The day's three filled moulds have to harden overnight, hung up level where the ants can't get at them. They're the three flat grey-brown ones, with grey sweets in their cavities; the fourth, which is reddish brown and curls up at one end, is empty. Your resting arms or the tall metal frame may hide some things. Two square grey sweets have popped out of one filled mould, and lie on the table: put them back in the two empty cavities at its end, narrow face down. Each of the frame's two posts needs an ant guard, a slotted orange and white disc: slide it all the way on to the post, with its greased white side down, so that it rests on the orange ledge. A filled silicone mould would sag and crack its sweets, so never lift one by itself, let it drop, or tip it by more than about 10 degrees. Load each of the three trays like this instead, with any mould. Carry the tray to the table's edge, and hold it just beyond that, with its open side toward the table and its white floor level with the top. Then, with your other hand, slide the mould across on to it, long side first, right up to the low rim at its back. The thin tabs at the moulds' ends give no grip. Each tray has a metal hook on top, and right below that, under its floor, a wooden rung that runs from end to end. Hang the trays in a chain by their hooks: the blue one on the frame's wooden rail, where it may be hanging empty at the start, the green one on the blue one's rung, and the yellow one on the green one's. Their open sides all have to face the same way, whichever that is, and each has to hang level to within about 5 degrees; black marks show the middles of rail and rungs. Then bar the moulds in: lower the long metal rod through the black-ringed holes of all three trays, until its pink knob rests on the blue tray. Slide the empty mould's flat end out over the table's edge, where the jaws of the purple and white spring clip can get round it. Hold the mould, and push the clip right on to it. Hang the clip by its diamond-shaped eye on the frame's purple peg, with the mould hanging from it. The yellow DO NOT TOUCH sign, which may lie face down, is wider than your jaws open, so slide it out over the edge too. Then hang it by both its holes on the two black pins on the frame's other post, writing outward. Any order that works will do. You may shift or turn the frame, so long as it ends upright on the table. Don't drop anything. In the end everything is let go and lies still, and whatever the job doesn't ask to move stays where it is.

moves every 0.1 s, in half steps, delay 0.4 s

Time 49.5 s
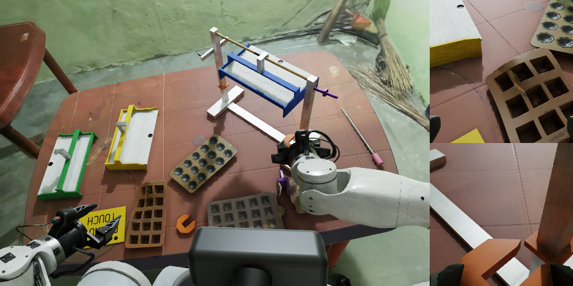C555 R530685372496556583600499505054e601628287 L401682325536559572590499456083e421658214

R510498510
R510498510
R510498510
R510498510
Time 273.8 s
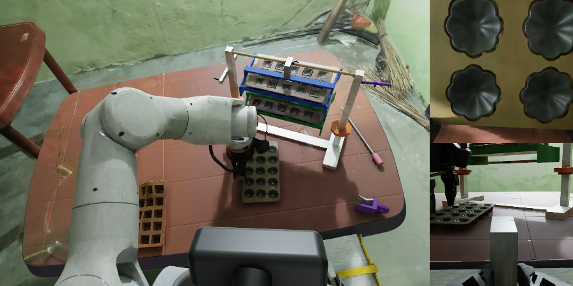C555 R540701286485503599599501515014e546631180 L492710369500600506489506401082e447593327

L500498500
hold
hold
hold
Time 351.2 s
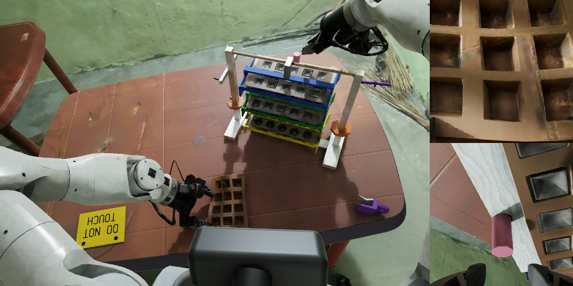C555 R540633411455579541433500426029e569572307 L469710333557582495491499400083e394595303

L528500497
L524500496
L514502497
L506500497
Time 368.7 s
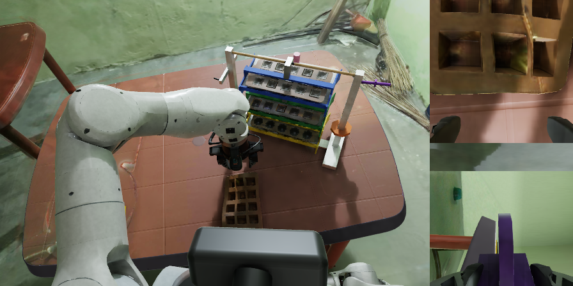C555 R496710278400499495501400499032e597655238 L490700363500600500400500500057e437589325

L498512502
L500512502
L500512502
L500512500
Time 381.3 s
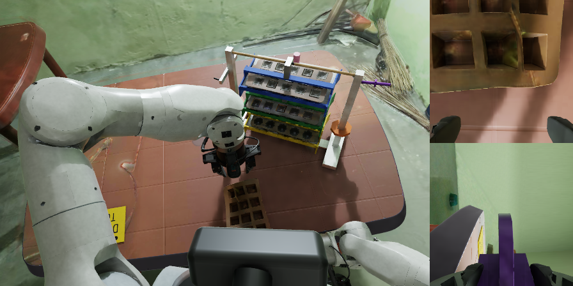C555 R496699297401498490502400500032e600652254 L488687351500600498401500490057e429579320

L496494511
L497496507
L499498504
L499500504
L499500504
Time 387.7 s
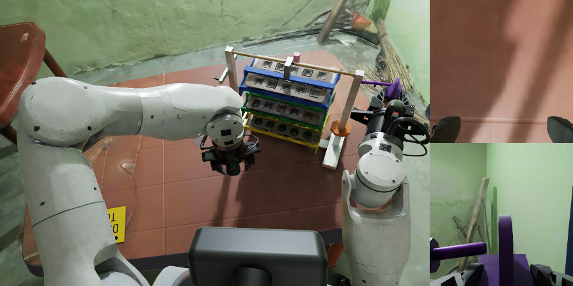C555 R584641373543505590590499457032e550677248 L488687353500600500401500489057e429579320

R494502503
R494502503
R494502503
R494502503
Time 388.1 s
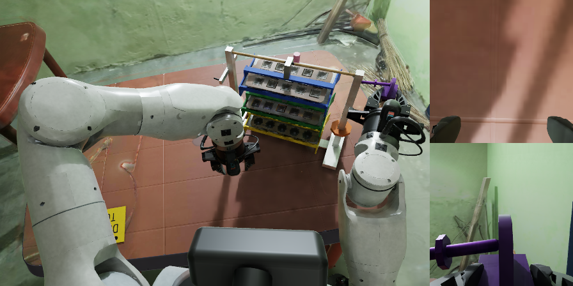C555 R582642374543505590590499457032e550677248 L488687353500600500401500489057e429579320

R494502503
R494502503
R494502503
R492502503
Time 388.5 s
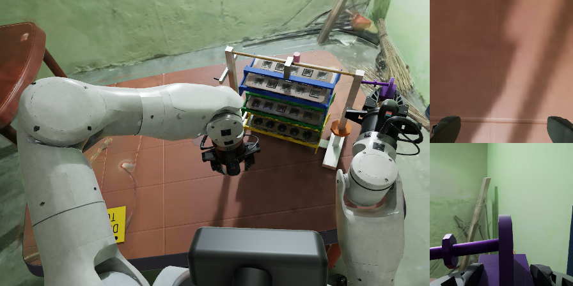C555 R581642374543505590590499457032e549677249 L488687353500600500401500489057e429579320

R494502503
R494502503
R494502503
R496502503
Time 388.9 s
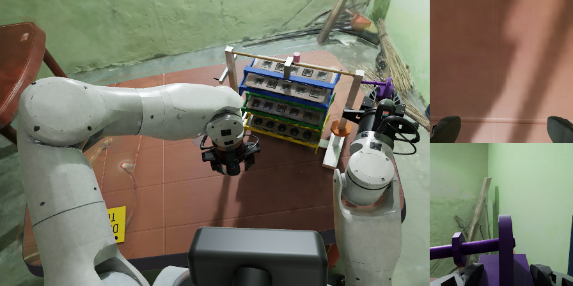C555 R580642375543505590590499457032e549677249 L488687353500600500401500489057e429579320

hold
hold
hold
R496500503
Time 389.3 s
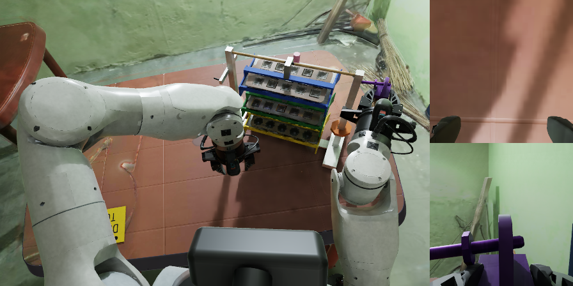C555 R579642375543505590590499457032e548677249 L488687353500600500401500489057e429579320

R492500503500500502490
R491502504
R491502504
R491502504
R491500506
R494502503
R498504500
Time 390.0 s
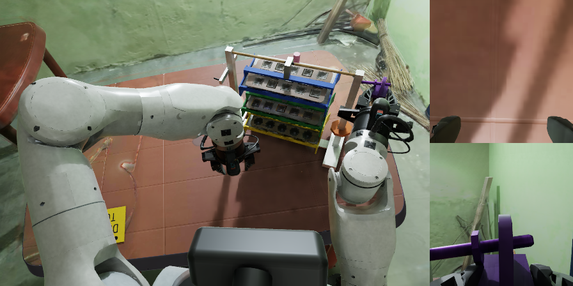C555 R578642376543506590590500457032e547677250 L488687353500600500401500489057e429579320

R500506500
R500508500
R500506500500502500515
R500506500500502500515
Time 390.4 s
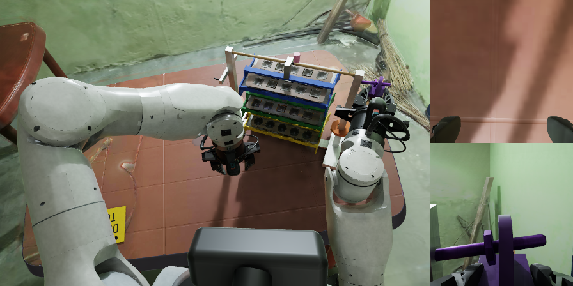C555 R576642377543505590590500457032e547677251 L488687353500600500401500489057e429579320

R500506500500500500513
R500504498
R500504498
hold
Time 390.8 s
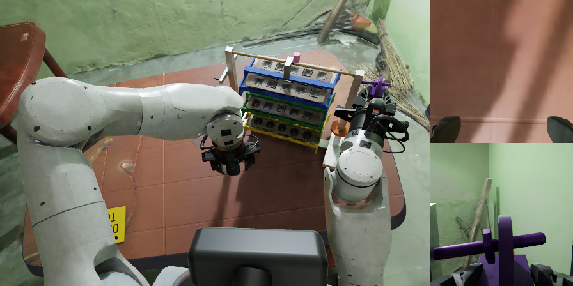C555 R576643377543505590590500457038e546677250 L488687353500600500401500489057e429579320

hold
R494502489
R490500477
R487500474
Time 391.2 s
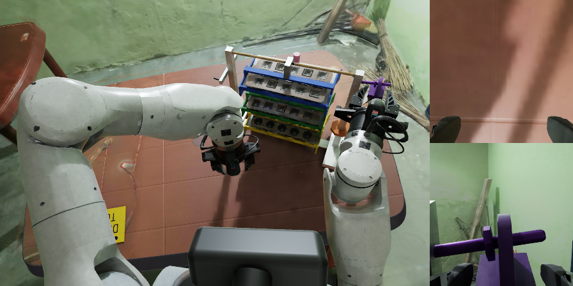C555 R576643377543505590590500457045e546677250 L488687353500600500401500489057e429579320

R487502474
R491502483
R491502485
R491500483
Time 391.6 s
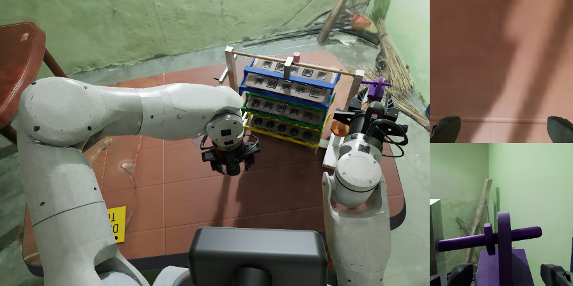C555 R575643374543504590590500457045e546677248 L488687353500600500401500489057e429579320

R491502481
R492502481
R493502483
R493500485
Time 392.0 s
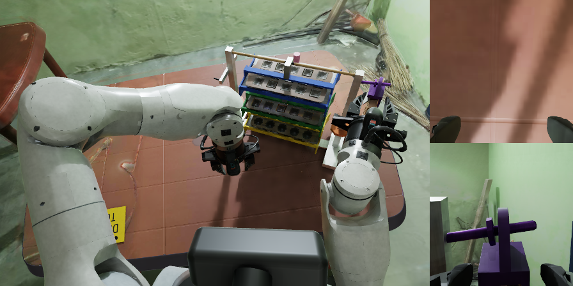C555 R573643371543504590590500457045e545677244 L488687353500600500401500489057e429579320

R494500487
R495502493
R494494489
R493484483
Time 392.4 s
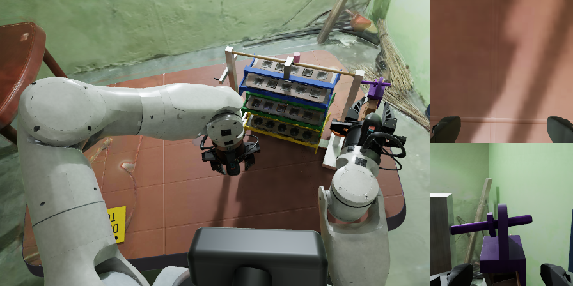C555 R572643367543505590590500457045e545677241 L488687353500600500401500489057e429579320

R490480479
R491484485
R495492493
hold
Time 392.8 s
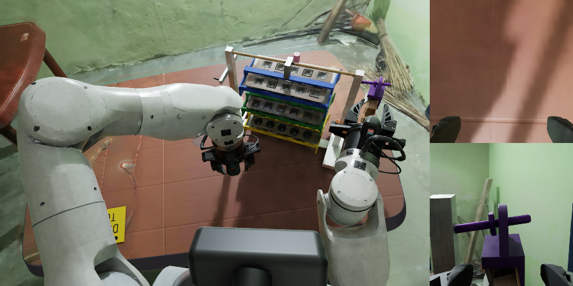C555 R571642365543505590590500457045e544676239 L488687353500600500401500489057e429579320

hold
hold
R496500491
R493500483
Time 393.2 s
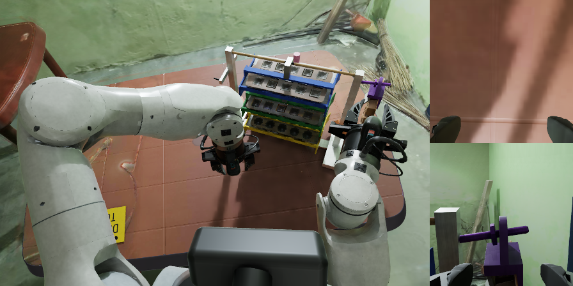C555 R570639363543505590590500457045e544676238 L488687353500600500401500489057e429579320

R491502481
R493500483
R493500485
R494500487
R494500489
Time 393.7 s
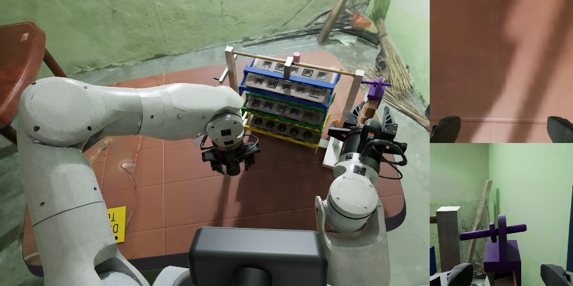C555 R569639361543505590590500457045e543676236 L488687353500600500401500489057e429579320

R494498489
R496498491
R497500492
R497500492
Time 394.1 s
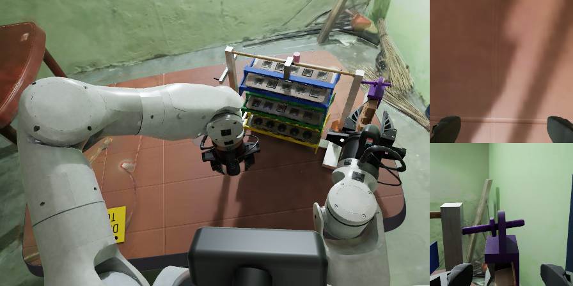C555 R567639358543505590590500457045e543675233 L488687353500600500401500489057e429579320

R495500493
R497498492
R497498492
R497500492
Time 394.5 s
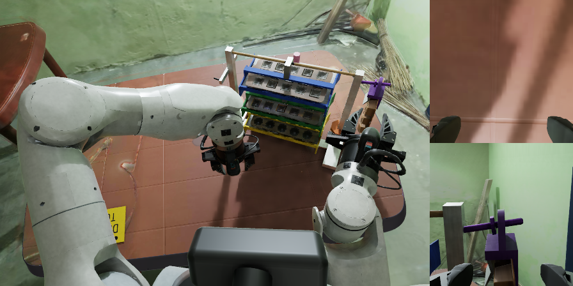C555 R567639356543505590590500457045e543675231 L488687353500600500401500489057e429579320

R497500494
R497500494
R497498492
R497500492
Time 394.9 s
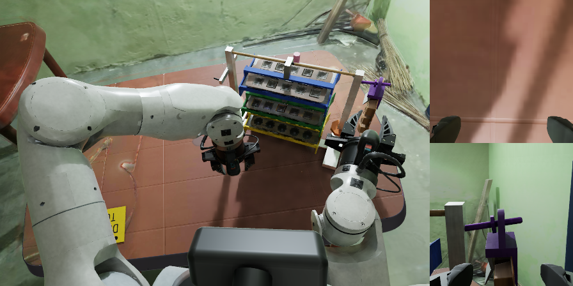C555 R566639355543505590590500457045e543675230 L488687353500600500401500489057e429579320

R497500494
R497500494
R497498496
hold
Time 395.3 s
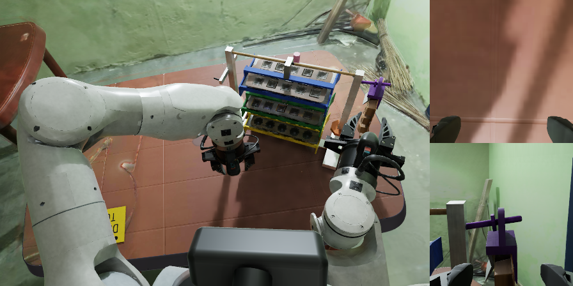C555 R565639353543505590590500457045e543674228 L488687353500600500401500489057e429579320

hold
hold
L491498506e498498498
L470496526506500501500e488490492
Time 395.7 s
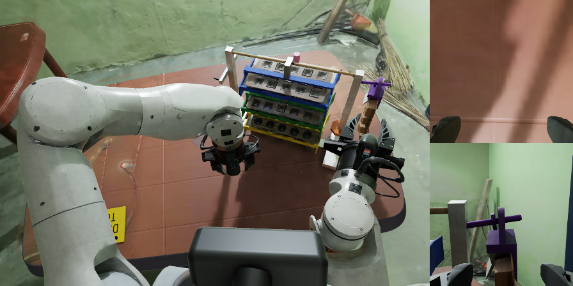C555 R565638352543505590590500457045e543674227 L488687353500600500401500489057e429579320

L439488556515498503500e477482484
L408482574520496507500e467474476
L379474585523496506500e457468467
L353466588526498508500e449464456
L331460578524498510500e444464449
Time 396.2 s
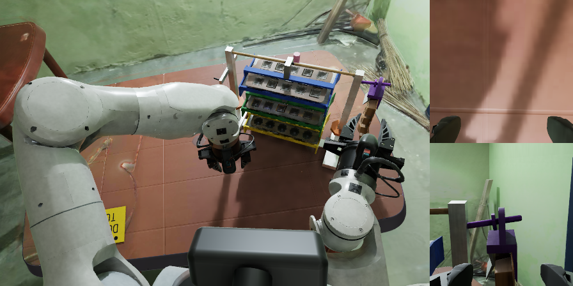C555 R565638352543505590590500457045e543674227 L483686357499600503401499489057e427577319

L315458558520498511500e441466442
L305458535516496509500e435472435
L304464507511496506500e434478429
L311478478505496505500e436486426
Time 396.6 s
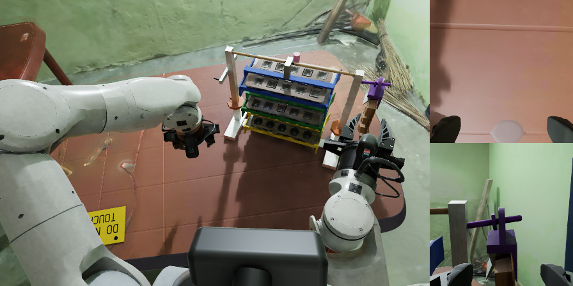C555 R565638352543505590590500457045e543674227 L457681374493598520401496488057e418571311

L324494451498496502500e438496426
L347510428494498499500e442506427
L370524410489498496500e446512428
L398538399486498492500e452520436
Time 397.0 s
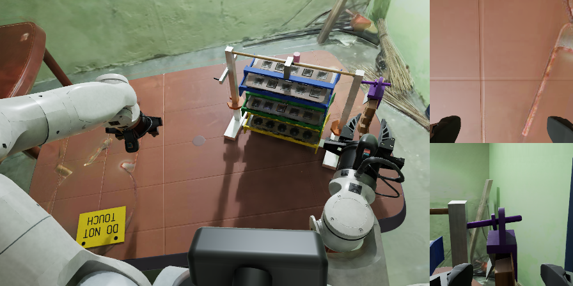C555 R565638352543505590590500457045e543674227 L417673379487594530401491486057e405566298

L424546398484498489500e457524443
L448550402483500487500e465526452
L466548413486500488500e470526459
L480542426488500490500e478522467
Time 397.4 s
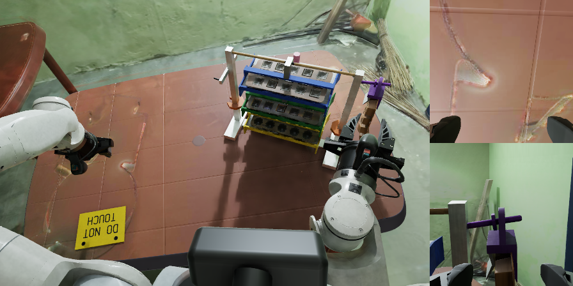C555 R565638352543505590590500457045e543674227 L389675366487596526401490486057e395567285

L494532446490500492500e484518479
L498518468495500493500e492512487
L502506487e497504494
hold
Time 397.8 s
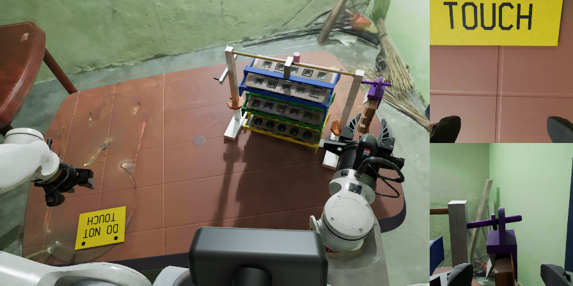C555 R565638352543505590590500457045e543674227 L376686344495599513401497487057e387572274

hold
hold
hold
L500512502500500500526
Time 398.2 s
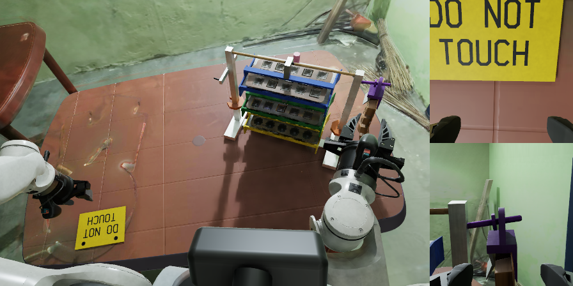C555 R565638352543505590590500457045e543674227 L375690338499599510401500487057e385574271

L501524504500500500526
L499532504500500500515
L499530504e499514518
L498520502e503504518
L498518500
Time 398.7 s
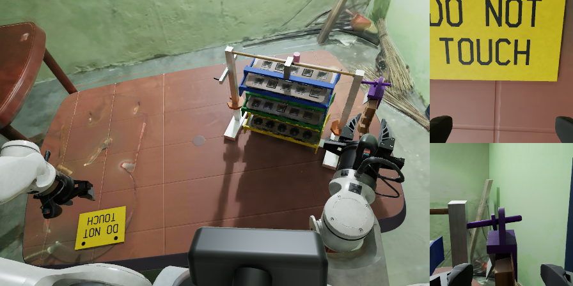C555 R565638352543505590590500457045e543674227 L375691338499599510401500487074e385575272

L499522504
L500528502
L498526502
L498522502
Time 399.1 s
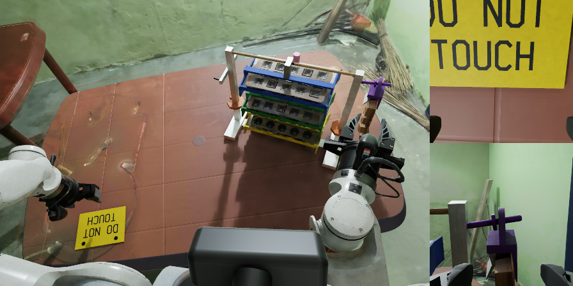C555 R565638352543505590590500457045e543674227 L375696339499599510401500487082e384579274

L498520502e501510514
L498518502e501508514
L498516502
L500512502
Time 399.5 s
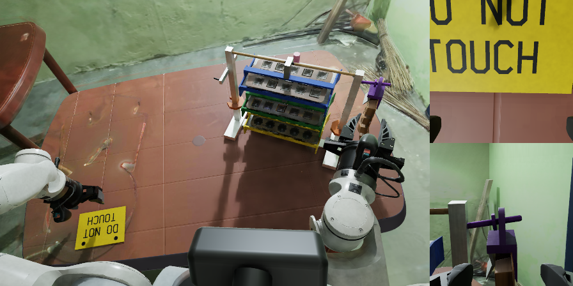C555 R565638352543505590590500457045e543674227 L375701339499599510401501487082e382582275

L498512500
L498512500
L498512498
L500510500
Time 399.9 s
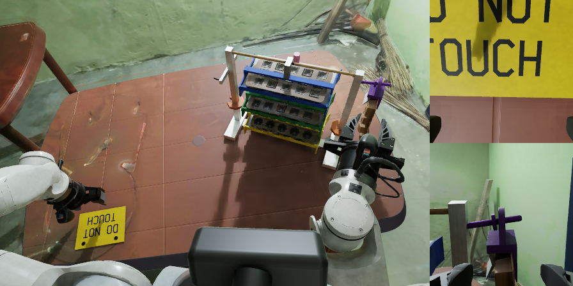C555 R565638352543505590590500457045e543674227 L375704340499599510401501487082e382585277

L498508500
L498508500
L500508500
L500508500
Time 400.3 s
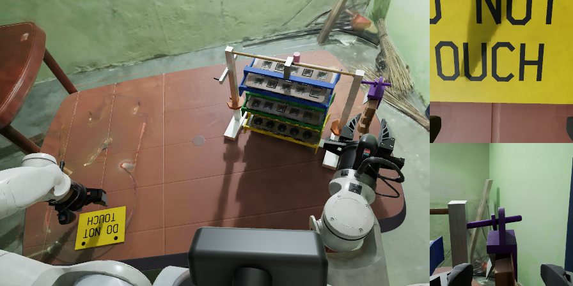C555 R565638352543505590590500457045e543674227 L375706340499599510401501487082e382586277

L498508500
L498508500e502502510
L498508498e504500509
L500504500
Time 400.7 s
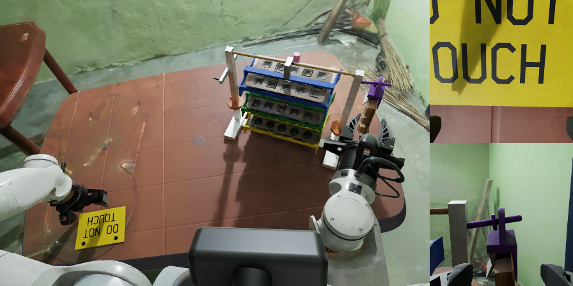C555 R565638352543505590590500457045e543674227 L375708340499599510401501487082e381588277

L500504502
L500504502
L498506498
L498506498
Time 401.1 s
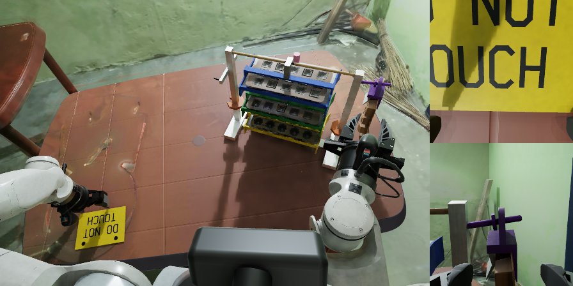C555 R565638352543505590590500457045e543674227 L375709340499599510401500487082e381588278

L500504500
hold
L500504500
L500504498
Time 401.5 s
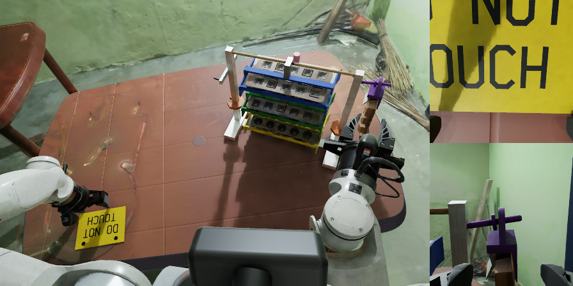C555 R565638352543505590590500457045e543674227 L375710340499599510401500487082e381589278

L498504498
L498504500
L500504500
L500504498
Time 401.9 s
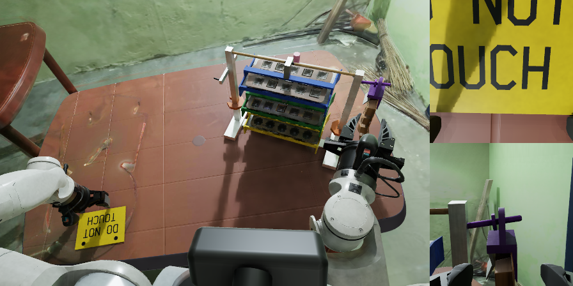C555 R565638352543505590590500457045e543674227 L375711340499599510401501487082e381589279

L498504498
hold
hold
hold
